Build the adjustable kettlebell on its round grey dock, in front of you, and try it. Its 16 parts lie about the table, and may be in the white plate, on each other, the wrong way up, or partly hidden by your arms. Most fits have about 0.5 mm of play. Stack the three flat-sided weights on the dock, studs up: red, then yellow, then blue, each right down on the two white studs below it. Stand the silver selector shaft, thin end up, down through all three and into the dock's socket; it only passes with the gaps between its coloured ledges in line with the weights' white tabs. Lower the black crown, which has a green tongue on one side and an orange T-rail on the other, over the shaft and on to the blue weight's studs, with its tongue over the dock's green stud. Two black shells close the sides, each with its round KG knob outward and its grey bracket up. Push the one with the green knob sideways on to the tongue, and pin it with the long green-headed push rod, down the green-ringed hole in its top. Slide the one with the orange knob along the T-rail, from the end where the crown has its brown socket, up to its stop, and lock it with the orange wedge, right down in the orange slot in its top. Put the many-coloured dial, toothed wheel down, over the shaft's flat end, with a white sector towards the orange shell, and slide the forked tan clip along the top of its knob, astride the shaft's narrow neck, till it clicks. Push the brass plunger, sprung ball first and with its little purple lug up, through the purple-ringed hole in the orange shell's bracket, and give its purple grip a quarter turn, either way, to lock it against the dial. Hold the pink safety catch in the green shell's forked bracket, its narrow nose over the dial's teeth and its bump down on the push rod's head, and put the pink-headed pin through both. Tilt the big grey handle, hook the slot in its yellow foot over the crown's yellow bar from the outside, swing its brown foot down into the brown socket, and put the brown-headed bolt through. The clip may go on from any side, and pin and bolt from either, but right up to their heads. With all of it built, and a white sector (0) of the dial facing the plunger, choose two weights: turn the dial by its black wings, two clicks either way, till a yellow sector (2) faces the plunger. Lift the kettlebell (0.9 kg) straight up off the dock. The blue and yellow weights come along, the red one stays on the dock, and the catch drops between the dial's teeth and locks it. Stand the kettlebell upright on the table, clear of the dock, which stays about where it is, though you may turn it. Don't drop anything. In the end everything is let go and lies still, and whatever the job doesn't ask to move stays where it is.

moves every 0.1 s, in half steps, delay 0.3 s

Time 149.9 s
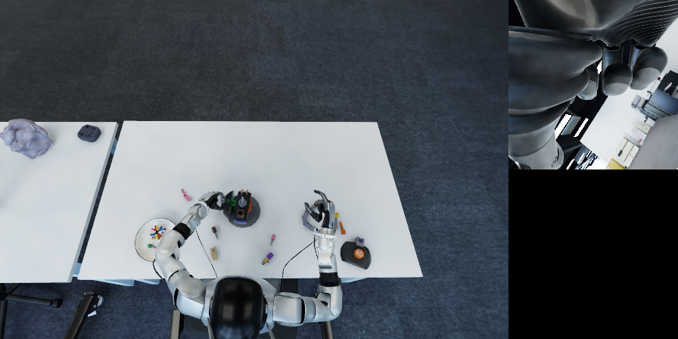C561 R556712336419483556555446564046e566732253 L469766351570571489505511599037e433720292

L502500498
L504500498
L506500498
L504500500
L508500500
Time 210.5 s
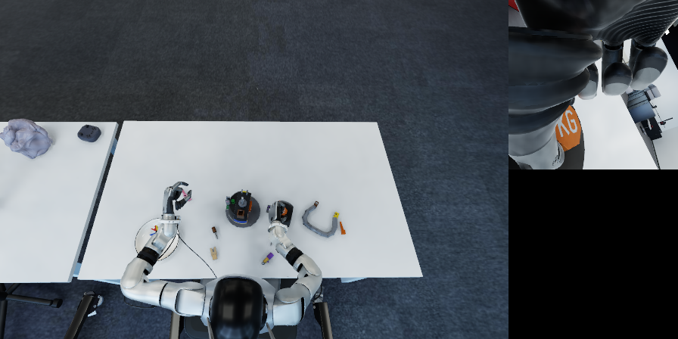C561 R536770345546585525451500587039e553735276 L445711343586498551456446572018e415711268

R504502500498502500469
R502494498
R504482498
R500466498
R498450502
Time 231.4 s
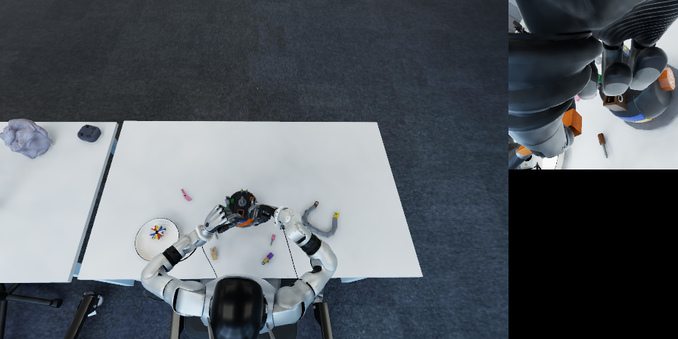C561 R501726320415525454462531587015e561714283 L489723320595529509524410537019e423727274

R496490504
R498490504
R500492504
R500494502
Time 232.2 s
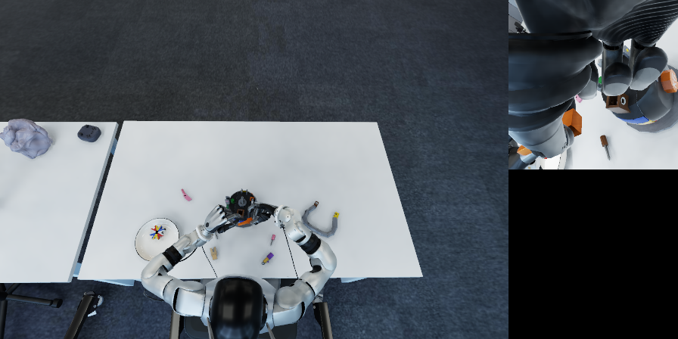C561 R501725321414525455462530588015e561714284 L489723320595529508524410537019e423727274

L508500494
L515500487
L513500489
L511502489500500498500
L511502491
L513504489
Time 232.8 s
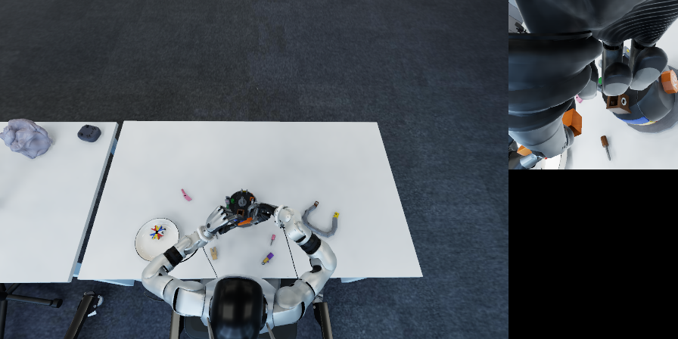C561 R501725321414525455462530588015e561714284 L490723319596528508524410536019e423728274

L509502491
L509504491500498500490
L512504493500498500490
L512504493
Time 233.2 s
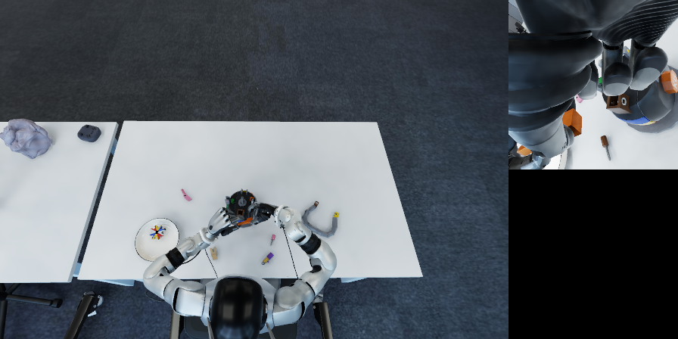C561 R501725321414525455462530588015e561714284 L492723317596527508522409536019e424729274

L508504496498500500490
L504504498498500500489
L500500498
hold
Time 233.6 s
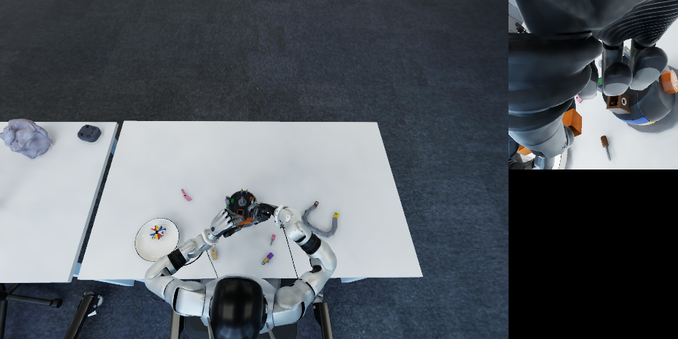C561 R501725321414525455462530588015e561714284 L494723316596527509522409536010e425730274

hold
hold
hold
hold
hold
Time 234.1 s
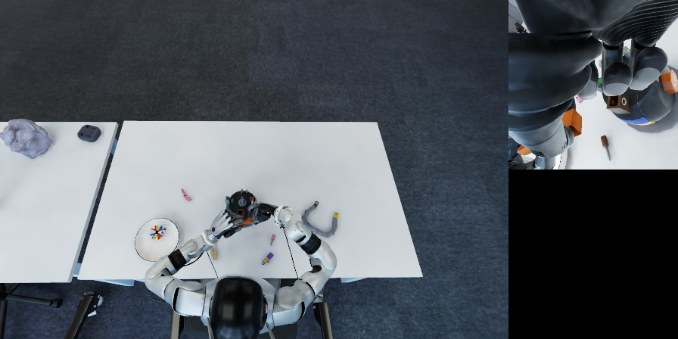C561 R501725321414525455462530588015e561714284 L494723316596527509522409536007e425730274

R500502500500500500514
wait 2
R500502500500500500493
R500502500500500500492
hold
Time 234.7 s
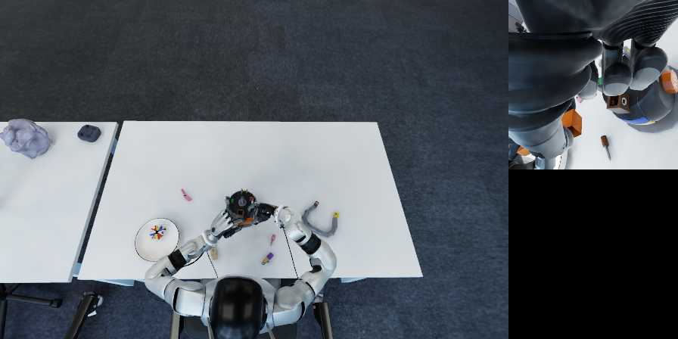C561 R501725321414525455462530588020e561714284 L494723316596527509522409536007e425730274

hold
hold
hold
R504500500500500500515
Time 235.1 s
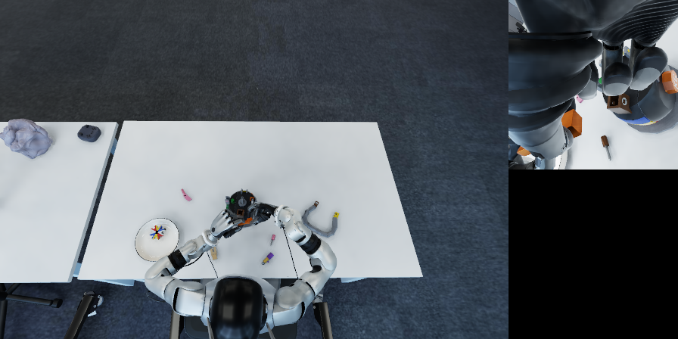C561 R501725321414525455462529588017e561714284 L494723316596527509522410536007e425730274

R506498500500500500515
R508492504500500500507
R510484505
R515472513
R517464517
R517458519
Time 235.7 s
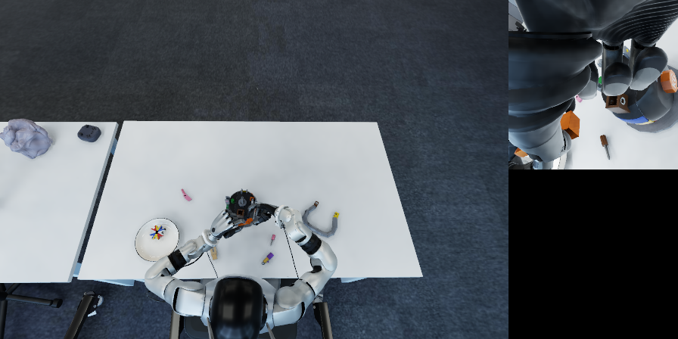C561 R502725321415525454462530587025e561714284 L494723315596527508522410536007e425730274

R519456521
R515470515
R511484509
R504494502
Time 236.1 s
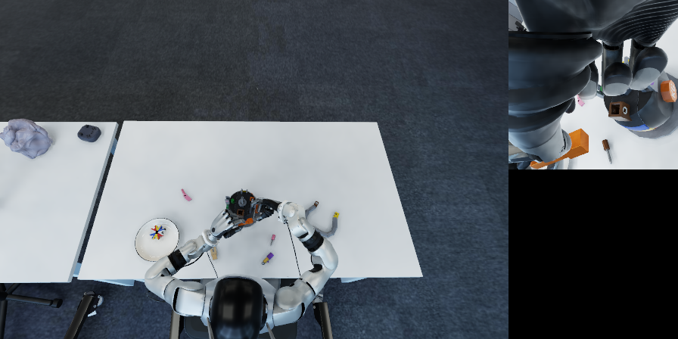C561 R504719324415525454462530587025e561711285 L494723316596527508522410536007e425730274

R502494502
R502494502
R502494502
R502494502
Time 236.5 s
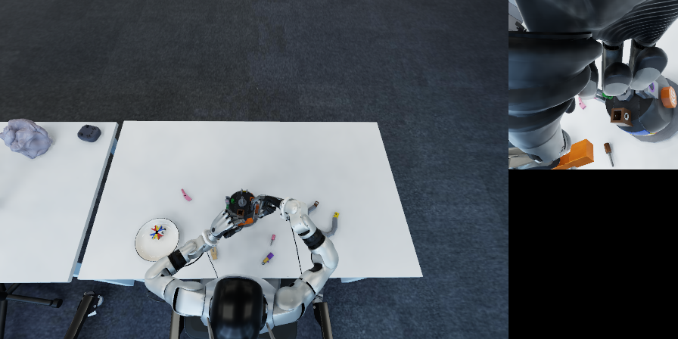C561 R505717325415524454462530587025e561709285 L494723316596527509522410536007e425730274

R502496502
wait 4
R502496500497502510500 L502500502500500504497
R502492500491504521500 L504500502500500508497
R504490498482508539500 L504500500500500508497
R504488498477510551500
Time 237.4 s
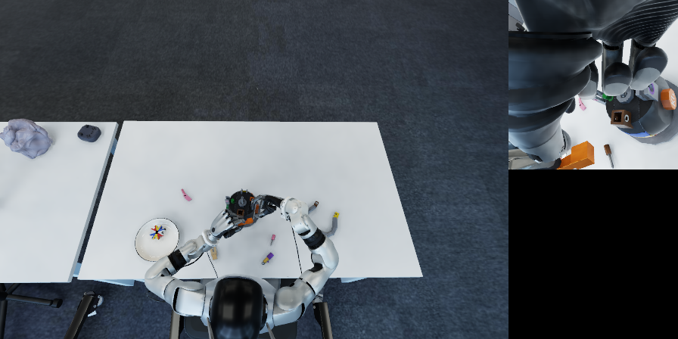C561 R506717325414524455462529588025e561709285 L494723316596527509522410536007e424730274

R506486498474512562500
R506482498472512568500
R506486498470512570500
R506488498472512572500
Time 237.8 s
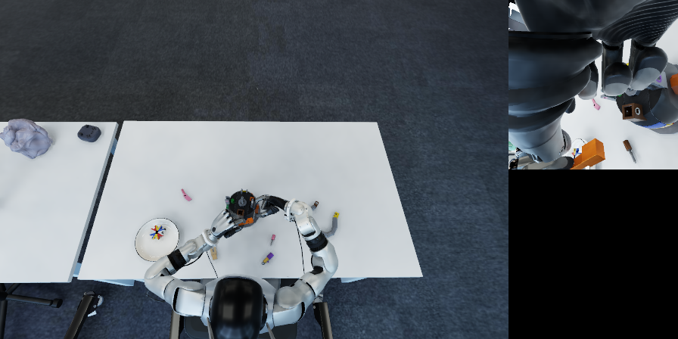C561 R507716326409500459461530587025e562715282 L495723316595530509525410537007e424730274

R508494498472514572500
R508498498472514572500
R508502496470514572500
R508506496472512570500
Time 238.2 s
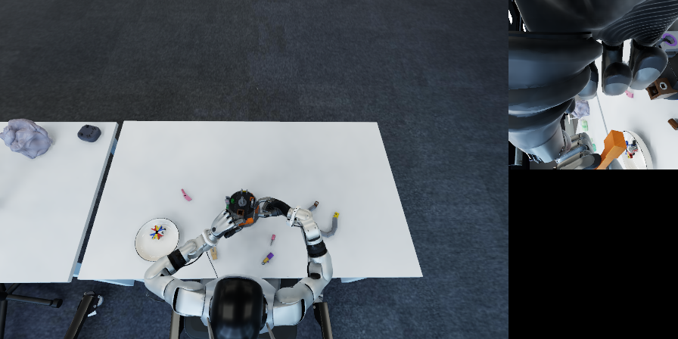C561 R508716326415456472457529585025e560727277 L495723316595530509525410536007e424730274

R508512496472512568500
R506516496474512566500
R502518494477510555500
R498514492481506547500
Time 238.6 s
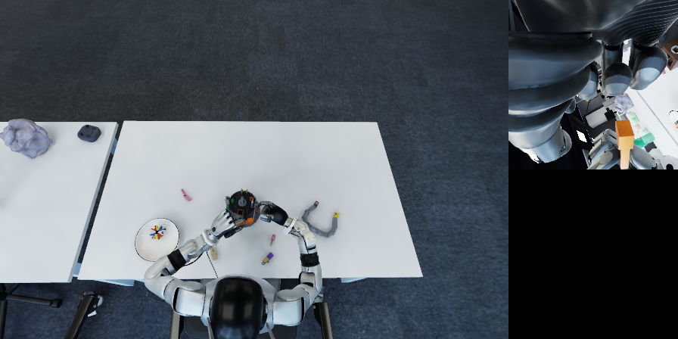C561 R509718326440421491454526585025e554739269 L495723316595530509525410536007e424730274

R483516485490502529500
R469520478495498516500
R469516478498496506500
R475508482500494502500
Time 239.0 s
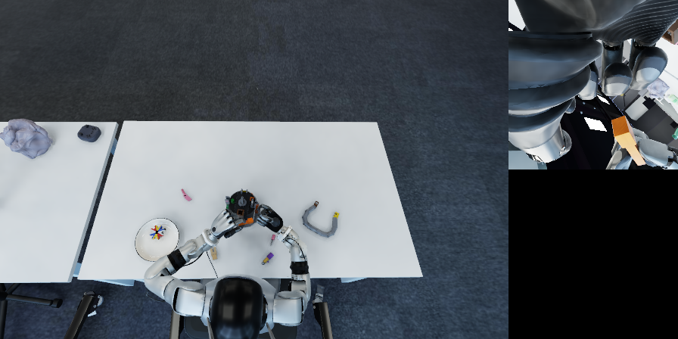C561 R510722325467406506454522586025e546746263 L495723316595530509525410536007e424730274

R483500487500494502500
R485500489500494502500
R485500489500494502500
R485498489500494502500
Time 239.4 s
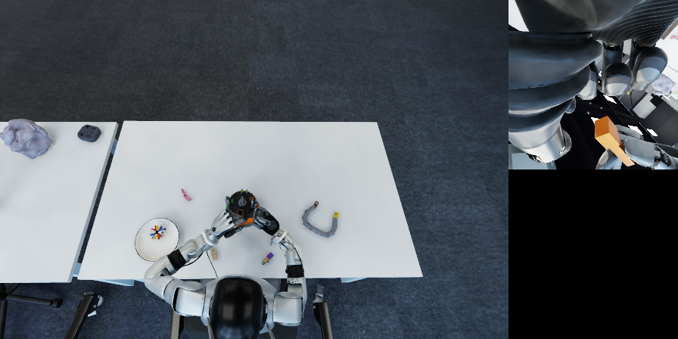C561 R508724324471405508454521586025e543748261 L495723316595530509525410536007e424730274

R489498491
R494500494
hold
hold
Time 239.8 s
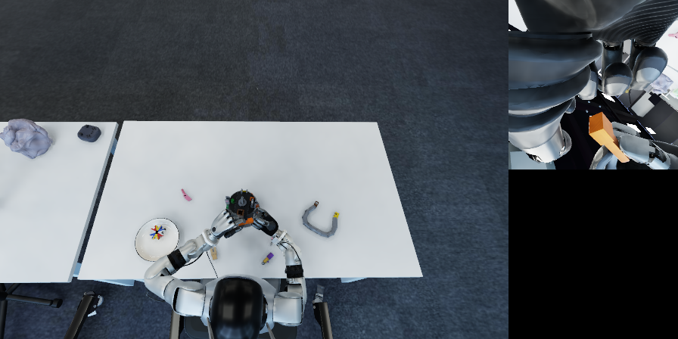C561 R507724323471405507453521586026e543748260 L495723316595530509525410536007e424730274

hold
hold
R494504494
R488508493498500502500
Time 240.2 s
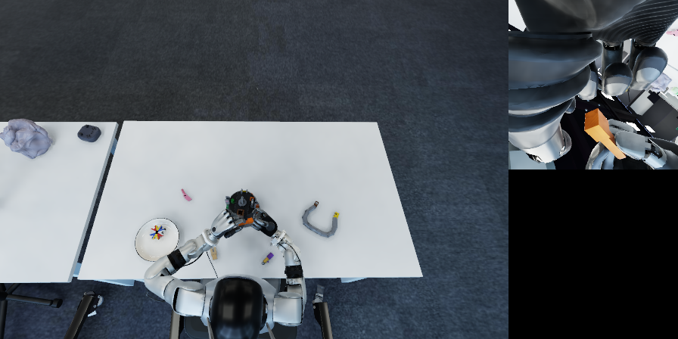C561 R506724323471405507452521585026e542748260 L495723316595530509525410536007e424730274

R488508493
R488508495
R488508493
R486508493
R488508493
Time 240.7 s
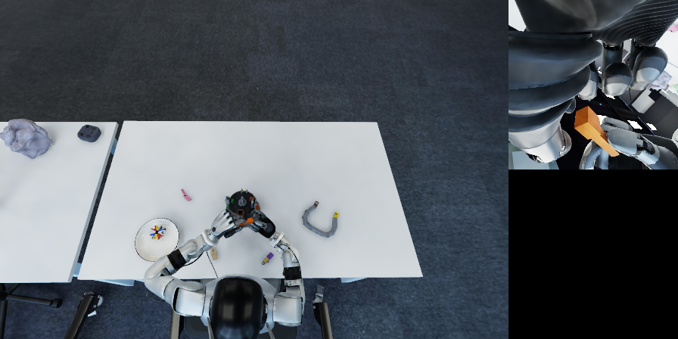C561 R505725322473404508451521585026e541749259 L495723316595530509525410536007e424730274

R488504497500498498491
R488502499500498498491
R492500500500498498479
R494500500502500498481
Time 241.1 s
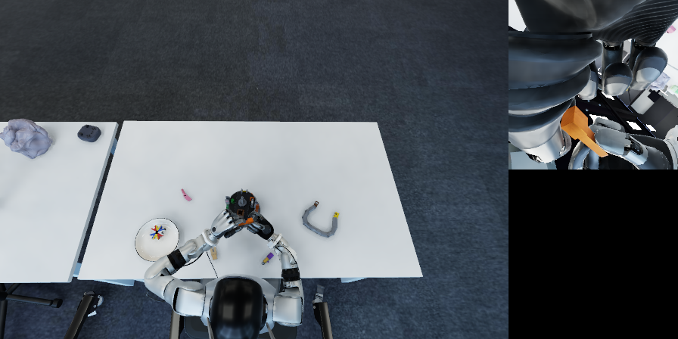C561 R503726320472404508452521585025e540749258 L495723316595530509525410536007e424730274

R496500500502500498489
R496500500502500498489
R496502500502498498489
R496502498
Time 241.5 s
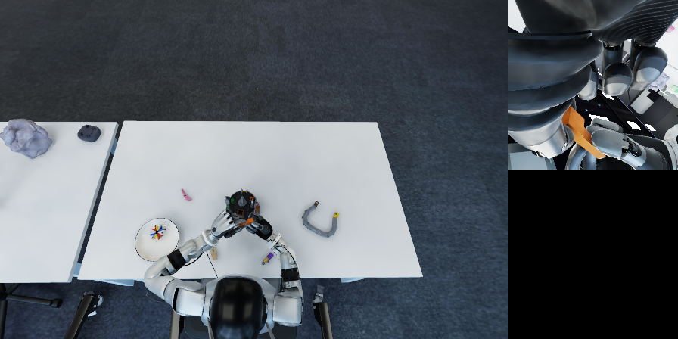C561 R502727320472404509451522585015e540750258 L495723315595531508526410536007e424730274

R498502498
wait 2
L500500502500500498514
L500500502500500500505
hold
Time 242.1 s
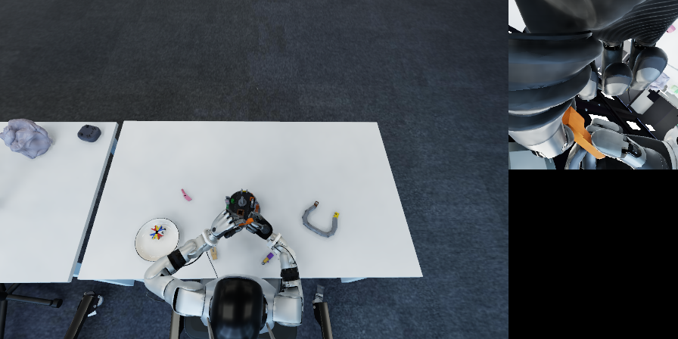C561 R502727321472404508452521585015e540750258 L495723315595531508526410536007e424730274

hold
hold
hold
hold
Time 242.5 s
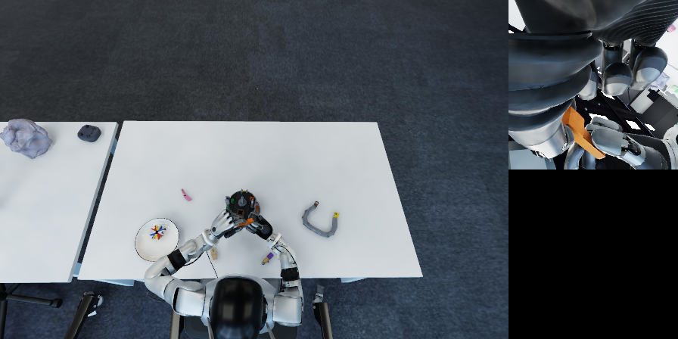C561 R502726320472404507451521585015e540750258 L495723316595530509525410536009e424730274

L496500500500500500515
L492498500500500500515
L486498505500500500507
R502498502 L483498509
R502498502 L477500515
R502498502 L475500518
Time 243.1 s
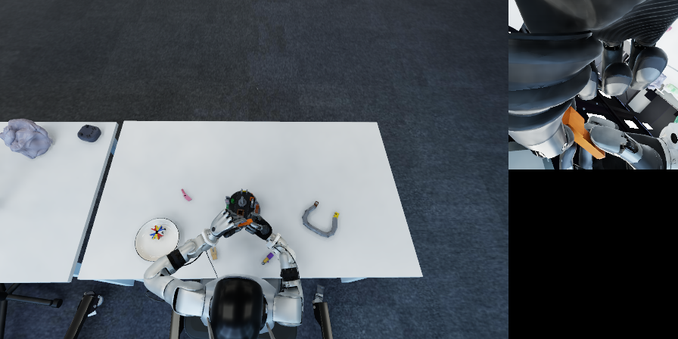C561 R501727320471404508450522584015e540750258 L494723316595531509526410536016e424729274

L479502513
L481500511
L483500509
L483500509
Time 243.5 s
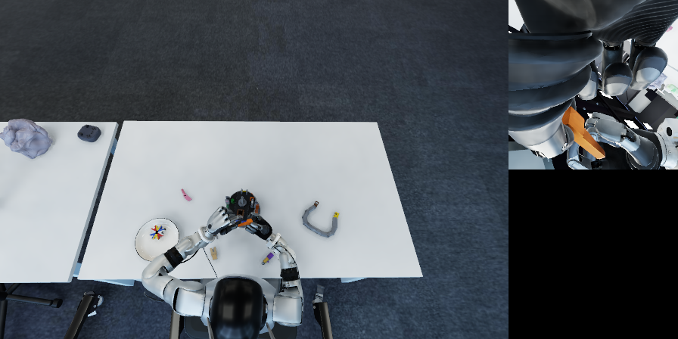C561 R501727320471404507450521584015e540750258 L491723319594531510526410535017e423727274

L485500509
L485500509
L485500509
L488500505
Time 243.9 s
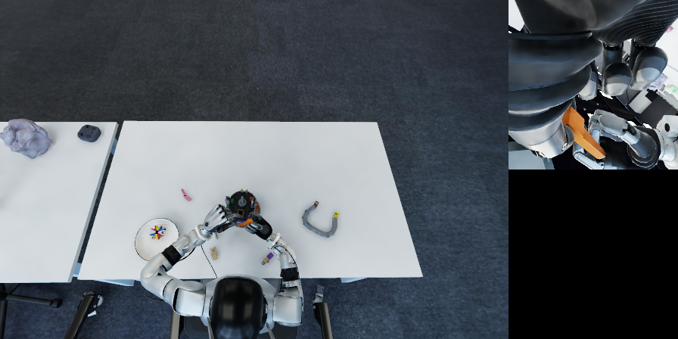C561 R501727320471404508451521584015e540750258 L488723320595531509526410535017e422726275

L494500502
hold
hold
L487490509494490494500
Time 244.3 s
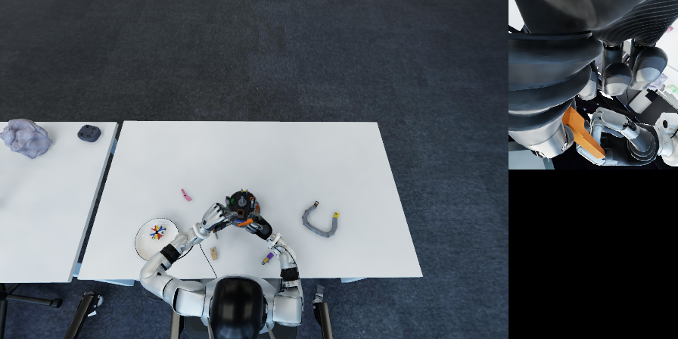C561 R501727320471404508451521584015e540750258 L486724322595531509526410536017e422725275

L477482519491480491500
R504502508503502488490 L456468533483466483500
R509504515509504475490 L439458544477456477500
R514508525517508455490 L417452549470452470500
R516514533521510443490 L407450552468452464500
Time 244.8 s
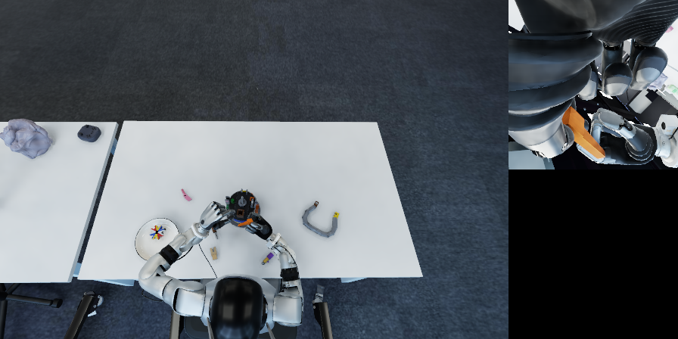C561 R501727320471405507451521584015e541749259 L483722324595528516520411540017e421725273

R521514541524514430490 L395456551463458458500
R523512547524516426490 L389464547461464452500
R523512553521516425490 L390478543465474454500
R521512555521516423490 L396488542469482458500
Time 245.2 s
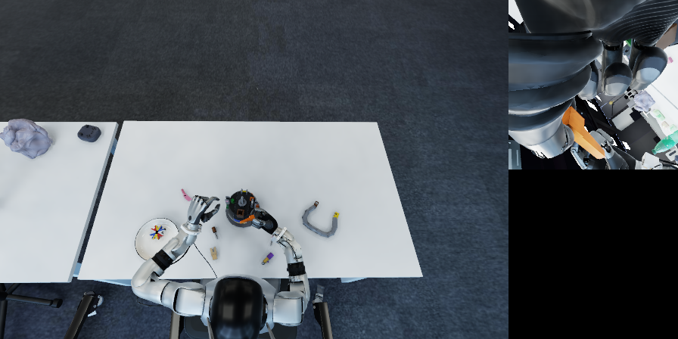C561 R504727325447415499460524589015e546746264 L469714332591517539491418557017e418722269

R522510559519516421490 L416498537476492465500
R522510561519516421490 L430504530480496471500e504512498
R516510563517516421490 L457504517489498483500e504512498
R514510563515518419490 L478500507496498492500
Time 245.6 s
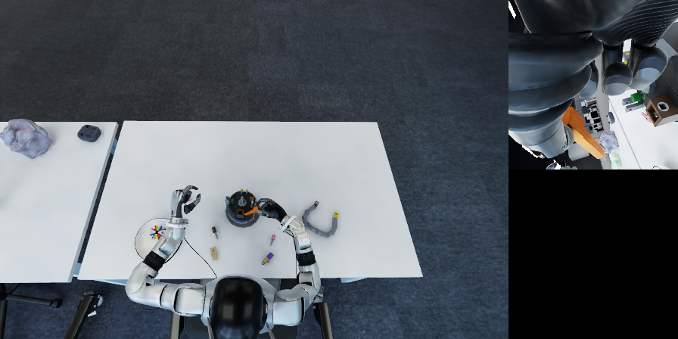C561 R508728334415448494479524595015e554737272 L452711340586503550463437568017e416719266

R506512564515518419490 L492500500
R502514564515518419490 L496502498
R490520559513518421490 L496502498
R479524553513518423490 L496502498
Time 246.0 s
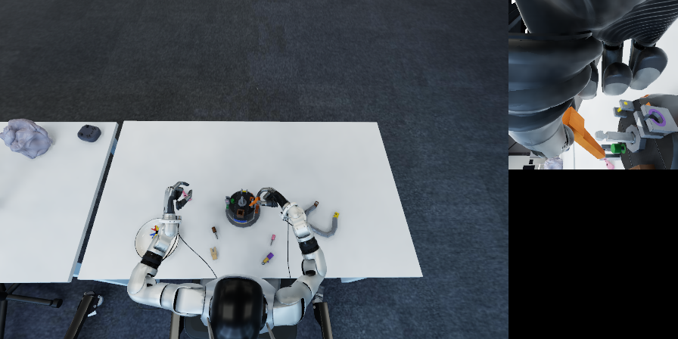C561 R508727343400493495494519598015e556726282 L445711343586498551456446572017e416720266

R482540541510516441490
R494552532509516457490
R507554524507512478490
R513546519507510488490
